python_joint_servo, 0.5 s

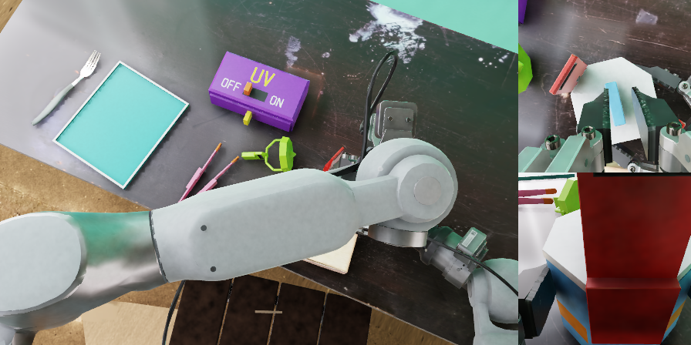R joints -30 61 -1 63 26 -2 -53, 633 -50 39, 43 85 -30, 89 -45 0, 78. L joints -25 -85 60 -64 -153 20 -79, 636 -57 118, 32 5 -94, 15 -99 0, 15. Camera 368 34 863, 28 8 -96, 28 -96 0
right.servo_j([-0.517, 1.068, -0.020, 1.093, 0.459, -0.038, -0.919])
right.gripper.move(0.078)
left.servo_j([-0.443, -1.488, 1.054, -1.117, -2.678, 0.349, -1.371])
left.gripper.move(0.015)

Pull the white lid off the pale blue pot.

right.servo_j([-0.616, 1.067, 0.022, 1.238, 0.459, -0.122, -0.714])
right.gripper.move(0.060)
left.servo_j([-0.434, -1.504, 1.044, -1.047, -2.712, 0.395, -1.375])
left.gripper.move(0.000)
